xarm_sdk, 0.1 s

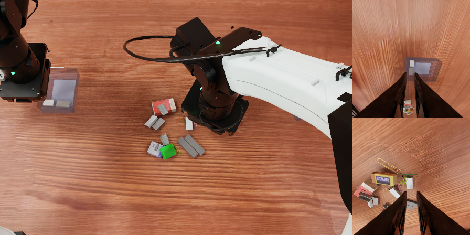R 278 -51 31, 1 2 -100, -45 -89 -2, 22. L 320 269 63, 1 0 -100, 100 2 1, 19. Camera 12 15 701, 38 0 -92, 2 -100 1
right.set_servo_cartesian([277.8, -50.8, 31.1, -178.6, 0.0, -26.7])
right.set_gripper_position(199)
left.set_servo_cartesian([320.5, 269.1, 63.2, 179.5, 0.1, 90.9])
left.set_gripper_position(173)

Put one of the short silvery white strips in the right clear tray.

right.set_servo_cartesian([276.8, -47.4, 35.3, -177.8, -0.2, -26.8])
right.set_gripper_position(188)
left.set_servo_cartesian([325.3, 269.0, 67.0, 179.6, 0.1, 90.9])
left.set_gripper_position(166)
